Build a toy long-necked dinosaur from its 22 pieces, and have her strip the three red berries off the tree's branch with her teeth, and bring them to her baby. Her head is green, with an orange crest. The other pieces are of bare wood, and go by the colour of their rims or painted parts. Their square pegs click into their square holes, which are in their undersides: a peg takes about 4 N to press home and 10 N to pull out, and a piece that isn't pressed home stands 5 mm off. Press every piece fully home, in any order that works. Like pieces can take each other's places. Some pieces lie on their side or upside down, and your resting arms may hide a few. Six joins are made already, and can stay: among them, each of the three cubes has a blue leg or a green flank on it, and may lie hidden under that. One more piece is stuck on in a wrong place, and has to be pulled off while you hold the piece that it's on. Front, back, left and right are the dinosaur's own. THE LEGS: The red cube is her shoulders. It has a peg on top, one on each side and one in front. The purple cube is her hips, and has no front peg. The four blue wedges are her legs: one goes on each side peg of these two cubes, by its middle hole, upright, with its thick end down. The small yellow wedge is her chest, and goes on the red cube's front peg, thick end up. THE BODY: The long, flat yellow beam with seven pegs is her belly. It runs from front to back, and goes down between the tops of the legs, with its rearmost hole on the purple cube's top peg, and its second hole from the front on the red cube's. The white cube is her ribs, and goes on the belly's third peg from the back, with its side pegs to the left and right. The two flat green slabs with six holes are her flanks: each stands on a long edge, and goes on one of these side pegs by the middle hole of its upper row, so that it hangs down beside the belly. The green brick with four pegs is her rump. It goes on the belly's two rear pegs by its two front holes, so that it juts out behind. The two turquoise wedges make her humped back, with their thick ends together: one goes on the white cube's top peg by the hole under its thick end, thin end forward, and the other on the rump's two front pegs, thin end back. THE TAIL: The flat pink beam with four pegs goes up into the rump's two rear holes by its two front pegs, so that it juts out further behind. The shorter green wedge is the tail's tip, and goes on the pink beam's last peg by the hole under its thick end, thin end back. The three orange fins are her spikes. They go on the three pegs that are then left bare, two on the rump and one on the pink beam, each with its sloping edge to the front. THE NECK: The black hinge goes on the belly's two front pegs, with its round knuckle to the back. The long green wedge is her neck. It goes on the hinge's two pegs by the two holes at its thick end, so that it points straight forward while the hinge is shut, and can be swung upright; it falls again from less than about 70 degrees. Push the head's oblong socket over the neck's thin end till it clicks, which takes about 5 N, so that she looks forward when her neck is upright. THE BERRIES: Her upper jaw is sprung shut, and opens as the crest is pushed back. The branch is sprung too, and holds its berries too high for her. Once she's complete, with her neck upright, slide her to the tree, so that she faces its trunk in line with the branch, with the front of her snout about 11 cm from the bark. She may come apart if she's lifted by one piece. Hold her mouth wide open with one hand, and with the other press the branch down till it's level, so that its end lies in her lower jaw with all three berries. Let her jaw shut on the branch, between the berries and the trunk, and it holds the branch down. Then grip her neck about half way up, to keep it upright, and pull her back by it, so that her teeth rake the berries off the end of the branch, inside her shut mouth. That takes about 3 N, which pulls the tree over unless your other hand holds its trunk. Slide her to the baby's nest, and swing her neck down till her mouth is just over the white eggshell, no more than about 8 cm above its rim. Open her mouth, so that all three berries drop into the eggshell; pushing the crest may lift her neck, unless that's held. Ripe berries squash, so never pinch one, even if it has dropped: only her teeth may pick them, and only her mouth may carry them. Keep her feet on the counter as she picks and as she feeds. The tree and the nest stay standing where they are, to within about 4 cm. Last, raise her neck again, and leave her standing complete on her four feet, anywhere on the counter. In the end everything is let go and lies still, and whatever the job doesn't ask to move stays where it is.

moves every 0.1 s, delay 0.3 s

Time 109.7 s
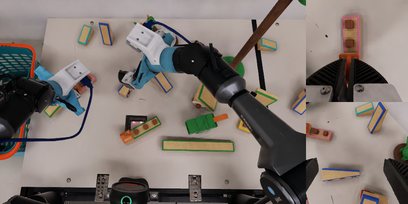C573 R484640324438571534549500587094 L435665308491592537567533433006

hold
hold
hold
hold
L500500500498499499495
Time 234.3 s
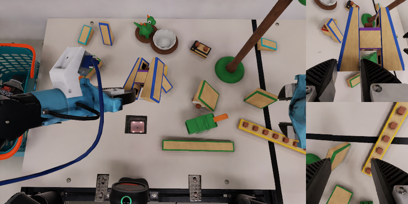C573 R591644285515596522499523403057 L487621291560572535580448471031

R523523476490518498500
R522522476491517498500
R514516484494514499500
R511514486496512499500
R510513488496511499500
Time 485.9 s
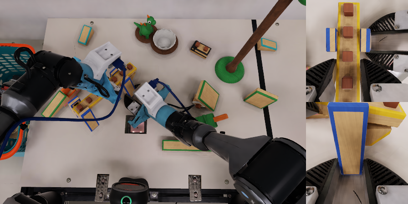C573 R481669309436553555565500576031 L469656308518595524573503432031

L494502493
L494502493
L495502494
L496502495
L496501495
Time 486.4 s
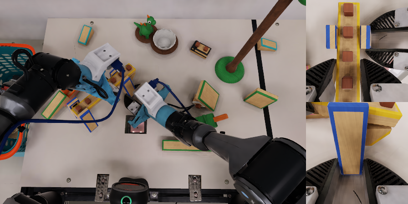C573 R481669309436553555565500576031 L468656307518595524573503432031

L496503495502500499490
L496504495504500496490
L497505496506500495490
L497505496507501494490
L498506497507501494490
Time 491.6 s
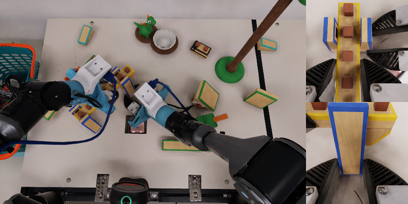C573 R481669308435553555565500576031 L467660306529589537574504433031

L501495501
L501495501
L501495501
L501496501
L501496501
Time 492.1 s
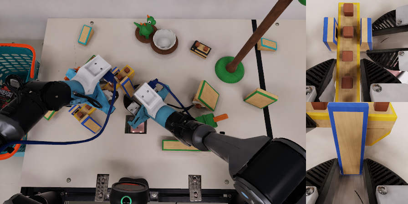C573 R481669308435553555565500576031 L467660306528589537574504433031

L501497501
L501497501
L501498501
L501498501
L501497501
L501497501
L501498501
L501498501
L501497501
L501498501
R500501499500500500520 L501498502
R499501498500500500520 L501497503
R505497494500500500516 L501497503
R508493487 L501497505
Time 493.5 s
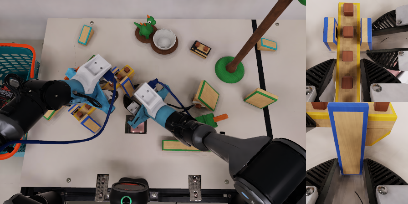C573 R481669308435552555565500576033 L467660306528589536574504433031

R514488480 L500498506
R517484477 L499498507
R516471480 L501486505502500499490
R512459482501499501500 L504475505
R511456482502499501500 L515472507503504499490
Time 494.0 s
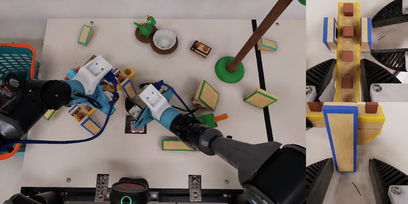C573 R487665306436552557567500574050 L468660305529590534573502432031

R512459482502500500500 L526473510504507498490
R513464481501500500500 L533478511504510498490
R508478484 L525487509502507499490
R513483481499500498500 L524504509502507499490
R520484477498501497500 L526517509501507499490
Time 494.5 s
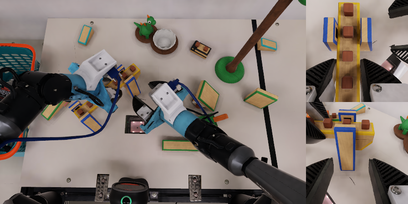C573 R494647302437549561569500572050 L474651306532589532567503426031

R525481474497502497500 L530525511502509499490
R516488480498501498500 L523516513503505498490
R519497478496501496500 L514504513504502497490
R525504474494501494500 L507496513505499497490
R529507471493502494500 L505494513505498497490
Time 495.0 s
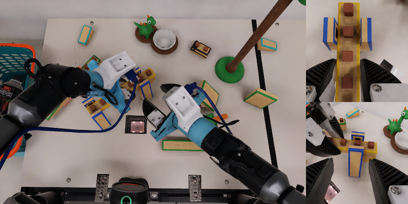C573 R503637295441551563574502568050 L483658305534591525556502417031

R521507476494500495500 L505495513504498497490
R516509478494499495500 L504495512504498498490
R513509480495498495500 L504496511504498498490
R513509482495499495500 L504496511503498498490
R511509485496499495500 L504497511504498498490
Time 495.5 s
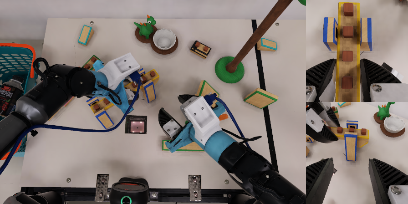C573 R512638288448558562578503563050 L484658306535590526556502417031

R509508487497499496500 L503497511504498498490
R507507489498499496500 L503497510503498498490
R506506490498498497500 L503497510503498498490
R505506491498499497500 L503497510503498498490
R504505491499498497500 L503497510503498498490
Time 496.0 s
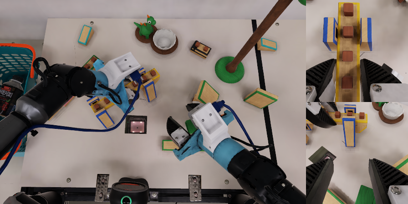C573 R518640283451564559579503561050 L484657306535590526556502417031

R504505490498498497500 L503497510503498498490
R502505492499498497500 L503497509503498498490
R500504494500497497500 L502498507
R499503495500497498500 L501499504
R498502496501497499500 L500500502
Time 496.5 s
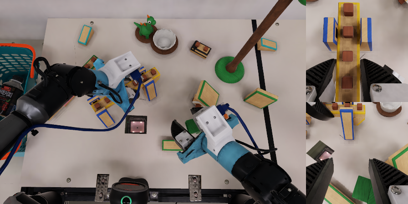C573 R521642281454567558580504560050 L485657307536589528557503418031

R498502496501497499500
R497502496
R497501496501497499500
R497501497501497499500
R497501497
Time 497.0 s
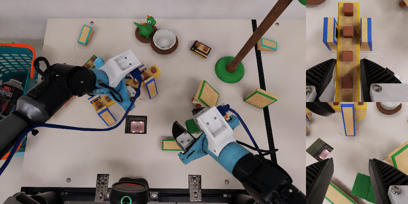C573 R521642281454568557580503560050 L485657308536589529557503418031

R497501497501497499500
R497501497
R497501497
R497501497
R497501497
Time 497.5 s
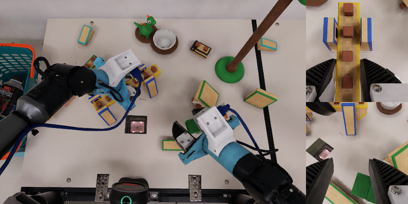C573 R521642281454568557580504560050 L485657309536588530558504418031

R497501497501498499500 L500503500
R497501497 L500506500
R497501496 L500509500
R497501496501497499500 L500508500
R496501496501497499500 L499507499
R496501496501497499500 L499505499
R496501496501497499500 L499504499
R496501496501497498500 L500504499
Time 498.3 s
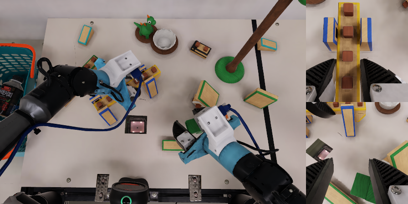C573 R521642281454568558581504559050 L485659309536588530558503419031

R496501496501496498500 L500503499
R497501496501496499500 L500502499
R496501496501496499500 L500502499499501501521
R496501496501497499500 L500501499499501501521
R497501497501497499500 L500501499500501501517
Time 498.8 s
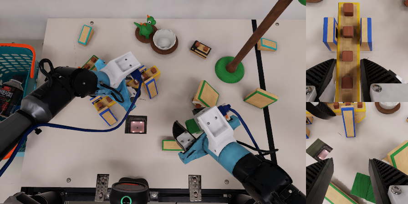C573 R521642281454568558580503560050 L485660309536588530558503419031

R497501497501497499500 L499502498
R496501497501497499500 L499503498
R497501497501497499500 L499503497
R497501497501498499500 L499503497
R497501497501498499500 L499503497
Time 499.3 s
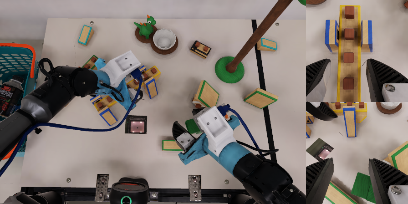C573 R521642281454568557580504560050 L485660309537588530558504419050

R497501497 L499503497
R496501497501497499500 L499503497
R496501496501497498500 L499503497
R496501496501496498500 L499503497
R496501496501497499500 L499503497
R496501496501497499500 L499503497
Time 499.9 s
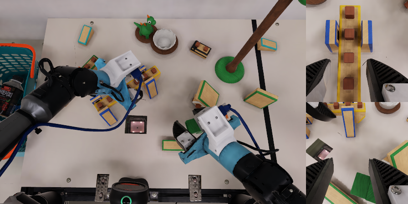C573 R521642281455568558581504559050 L485660310537588530558504419050

R496500496501497499500 L499503497
R496500497501497499500 L500502497
R496501497501497499500 L500502497
R496501497501497499500 L500502498
R496500497501497499500 L500502498
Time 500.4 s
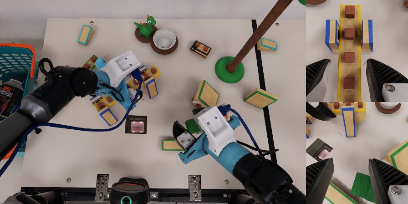C573 R521642281455568558581504559050 L485660310536588531558504419050

R496501496501497499500 L500502498
R496501496501497499500 L500502498
R496500497501497499500 L500502498
R496500497501497499500 L500502498
R496501497501497499500 L500502498
R496501496501497499500 L500502498
R496501496501497499500 L500502498
R496501497501497499500 L499502498
R496500497501497499500 L499502499
R496501497501496499500
R496501496501497499500
R496500496501497499500
R496500497501497499500
R496501497502497499500
R496500497502497499500
R496500497501497499500
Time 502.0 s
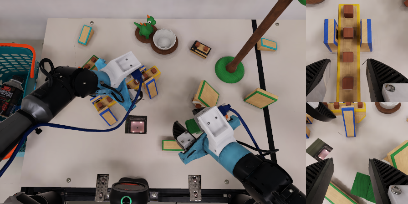C573 R521642281455568558581504559050 L485660309536588530558504418050

R496500497501496499500
R496500496501497499500
R495500496501497499500
R496500497501497499500
R496500497502497499500
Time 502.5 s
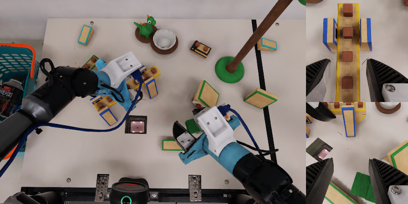C573 R521642281454568558580504559050 L485660309536588530557504418050

R496500497502496499500
R496500497501497499500 L495489496
R496500497501497499500 L490479493
R496500497501497499500 L481467494500498499500
R496500497501497499500 L475457498501497499500
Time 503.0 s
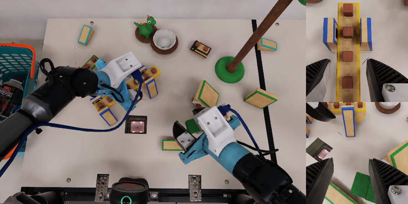C573 R521642281455568558580503559050 L484660308536589529557504418050

R495500496501497499500 L470461510502494499507
R495500496501497499500 L468469520502492499507
R496500497501497499500 L469477524502491500500
R496500497501497499500 L468487526502491500500
R496500497501497499500 L468495528502491500500
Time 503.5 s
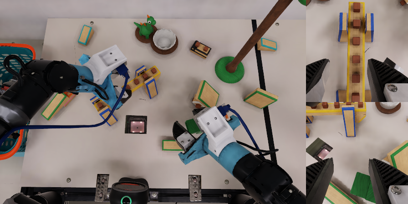C573 R521642281455568558581503559050 L475649309535589530561503421057

R496500497501497499500 L470502528501491500500
R496500497501497499500 L473509529501492500500
R496500497501497499500 L476513529502492499500
R496500496501497499500 L480514529503493499500
R495500496501497499500 L487508524503495499500
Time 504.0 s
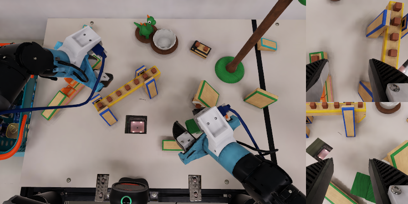C573 R521642281455568558581503559050 L461649319529590533571503430057

R495500497501497499500 L491506522503496499500
R496500497501497499500 L493505520504496499500
R496500497501497499500 L493504520504496499500
R496500497501497499500 L494503519504496499500
R496500497501497499500 L495502516504497499500
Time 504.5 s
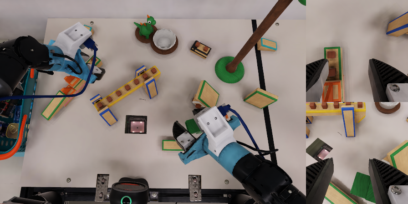C573 R521642281455568558581503559050 L454656326527590534576502434057

R496500496501497499500 L496500515504497499500
R495500496501496499500 L497499515504498500500
R496500497501497499500 L497500514503498500500
R496500497501496499500 L497499514504498500500
R496500497501497499500 L497498513504498499500
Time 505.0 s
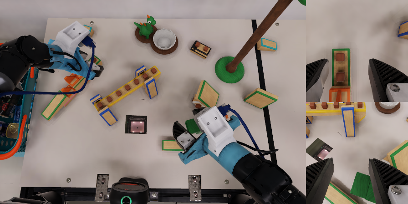C573 R521642281455568558581503559050 L452660329526590535578502437057

R496500497501497499500 L498496512504498499500
R496500497501497499500 L499495510503498499500
R496500497501497499500 L500494509503498500500
R496500497501497499500 L500493508504499500500
R496500497501497499500 L500493508504499500500
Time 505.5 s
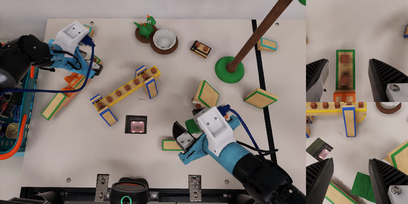C573 R521642281454568558580503560050 L451662331526590536578502438057

R496500497501497499500 L500493508503499500500
R496500497501497499500 L500493507503499500500
R496500497501497499500 L500494507503499500500
R496500497501497499500 L500494507503499500500
R497500498 L500494507503499500500
R498500498 L500494507503499500500
L500494507503499500500
L500495506
L500496504
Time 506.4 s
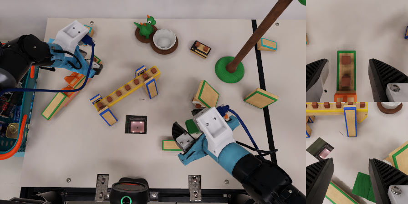C573 R521642281454568557580503560050 L451661331526590536578502438057

L500497502
L501498501
L501498501
L501498501
L501498501
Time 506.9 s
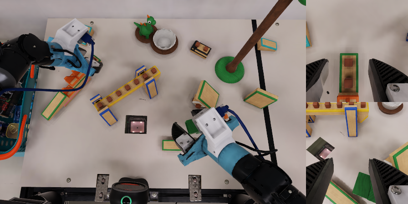C573 R521642280454568557579503561050 L451661332526589538579503439057

L501498501
L501498501
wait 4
L503507504
L505512507
L506516509
L506517507
L505513505
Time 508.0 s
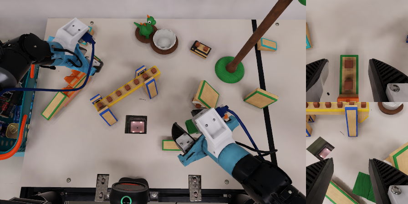C573 R521642280454568557579502561050 L452662334525589539579505439057

L505510504
L504509504
L504509504
L504510503
L505510503
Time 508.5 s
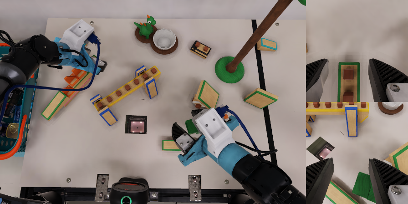C573 R521642280454568557579502561050 L453666336525589539579504439057

L504509503
L503506502
L502504501
L502503500500501499460
L502503500500501499460
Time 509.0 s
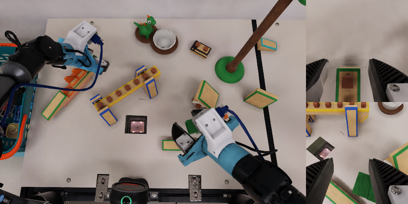C573 R521642280454568557579502561050 L454669337525589539579504439057

L501503499499500500460
L500503499499500500470
L501503499499500500469
L501503499499500500469
L501503499
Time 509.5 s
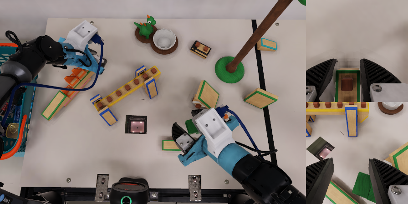C573 R521642280454568557579502561050 L454669338525588539579505439031

L500503499
L500503499
L501503499
L501503499
L501503499
L500503499
L500503499
L501503499
L501503499
L500503499
L500503499
L501503499
R490484497499498500500 L501491498
R481468493498495499500 L500478498
R471453486497494498500 L508463489500503500490
R466449481496493497500 L515451479501506501490
R467462479496495497500 L519450473501507501490
R470475480496497496500 L518455472501507501490
R471484481496498496500 L516461472501506502490
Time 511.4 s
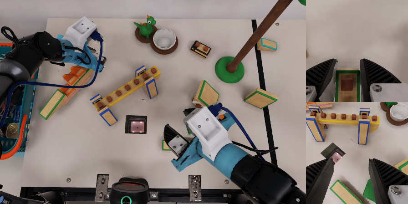C573 R511628276449568552573502569050 L456661336525589539578505438031

R480491488497500496500 L510473479500504501490
R476496492498501498500 L510475477500505501490
R469499494499501498500 L511474472501506502490
R462500495500501499500 L514472467502507502490
R472500497 L510479473501505502490
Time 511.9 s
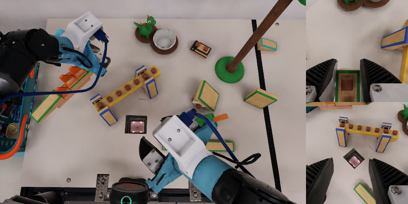C573 R499619269448571547568501573050 L463647327527588539573508432031

R486501500 L509488468500506502490
R496501502 L508495462500507503490
R499502502 L509497459501508503490
R500502502 L507497467501506503490
R501502503 L504503474501505502490
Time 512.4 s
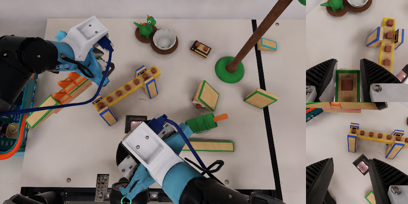C573 R489618266447570547567501574050 L468638317528587540566512426031

R501502502 L501508480501503502490
R501503502 L501510483501503501490
R501503502 L501508487502503501490
R501502502 L501505490502502500490
R501502502 L500503491502502500490
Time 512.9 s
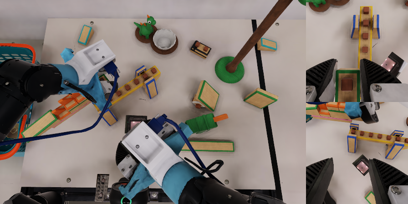C573 R489618267447570547567501574050 L471640305528588538560514421031

R501503502 L500503492502502500490
R501502502 L500503493502502501490
R501502502 L501503493502502501490
R501502502 L500503493
R500503502 L499501496
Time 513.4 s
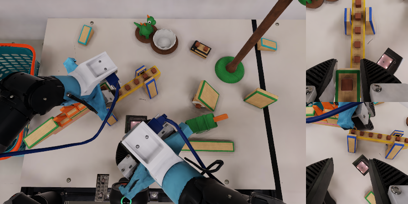C573 R489618267447570547567501574050 L471643301529588538558515420031

R500502502 L499500498
R500502502 L499498499
R501502502 L499498499
R501502502 L499499499
R500502501 L498499499
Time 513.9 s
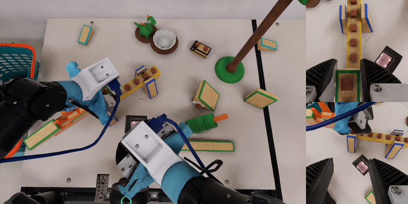C573 R489618267448571548568501573050 L472644300529588538557516420031

R500502501 L498499499
R501502502 L498499499
R501502502 L499498499
R501502502 L499498499
R500502501
R500502501
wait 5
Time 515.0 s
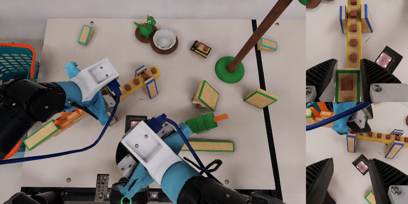C573 R489619267448571548568501573050 L472643300529588539557517420031

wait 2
L499501500
L499502500
L499503501
L500503501
L500504501
L500504501
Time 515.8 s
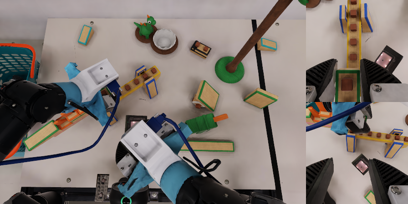C573 R489619267449571548569500573050 L471644300529587539557517420031

L500505500
L500505500
L500506500
L500506501
L500506501
